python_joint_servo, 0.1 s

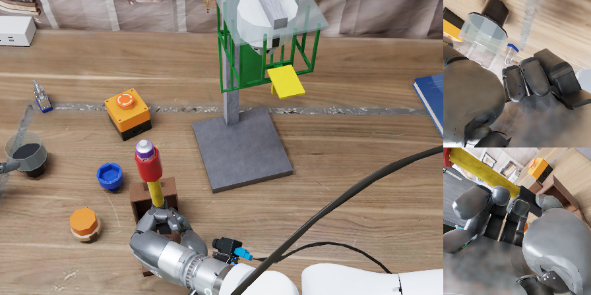R joints -4 -41 -102 -123 -135 7 29, 429 137 129, 97 16 -18, 15 -99 -7, 17, tips -44 -147 236, -46 -177 238, -11 -127 172, 11 -127 167, 23 -134 139. L joints 59 39 -9 -64 8 -25 -8, 564 470 91, 44 -56 -70, 79 62 0, 90, tips -87 114 217, -89 225 216, -32 148 127, -13 150 125, 2 166 111. Camera -5 -6 892, 60 6 -80, 7 -100 -2
right.servo_j([-0.068, -0.710, -1.777, -2.139, -2.355, 0.115, 0.507])
right.gripper.move(0.017)
right.move_thumb(-0.044, -0.147, 0.236)
right.move_index(-0.046, -0.177, 0.238)
right.move_middle(-0.011, -0.127, 0.172)
right.move_ring(0.011, -0.127, 0.167)
right.move_little(0.023, -0.134, 0.139)
left.servo_j([1.033, 0.683, -0.150, -1.121, 0.143, -0.432, -0.136])
left.gripper.move(0.090)
left.move_thumb(-0.087, 0.114, 0.217)
left.move_index(-0.089, 0.225, 0.216)
left.move_middle(-0.032, 0.148, 0.127)
left.move_ring(-0.013, 0.150, 0.125)
left.move_little(0.002, 0.166, 0.111)

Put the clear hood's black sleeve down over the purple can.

right.gripper.move(0.000)
right.move_index(-0.046, -0.176, 0.238)
left.servo_j([1.015, 0.682, -0.136, -1.104, 0.158, -0.438, -0.133])
left.gripper.move(0.092)
left.move_thumb(-0.087, 0.115, 0.217)
left.move_index(-0.089, 0.224, 0.216)
left.move_middle(-0.032, 0.148, 0.128)
